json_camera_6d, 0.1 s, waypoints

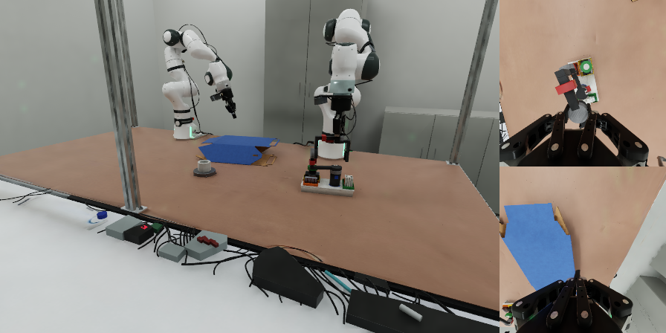R -97 -317 1840, 33 92 20, 28 -30 91, 0. L 349 -106 1146, 0 96 27, 45 -25 86, 41. Camera 487, 0 -95 -32
{"right": {"position": [-0.097, -0.317, 1.840], "rotation": [-0.904, 0.242, 0.353, 0.277, -0.300, 0.913], "gripper": 0.000}, "left": {"position": [0.349, -0.106, 1.146], "rotation": [-0.894, -0.124, 0.430, 0.448, -0.245, 0.860], "gripper": 0.041}}

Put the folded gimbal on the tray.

{"right": {"position": [-0.096, -0.317, 1.840], "rotation": [-0.903, 0.243, 0.353, 0.275, -0.303, 0.912], "gripper": 0.000}, "left": {"position": [0.348, -0.110, 1.155], "rotation": [-0.838, -0.163, 0.520, 0.545, -0.226, 0.807], "gripper": 0.001}}
